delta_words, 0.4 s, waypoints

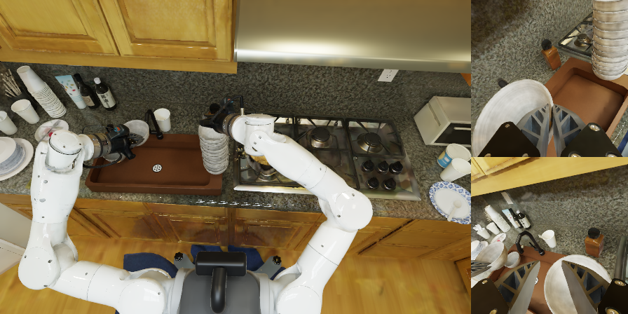R -79 673 629, -52 51 68, 85 33 41, 25. L -344 786 618, 44 62 65, 64 30 -71, 4. Camera 1113, 2 83 56, 100 -2 0

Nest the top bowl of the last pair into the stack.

R left 51 up 19 near 20 tipaway 0 open 1 L right 116 up 77 near 45 tipaway 1 cw 12 close 4
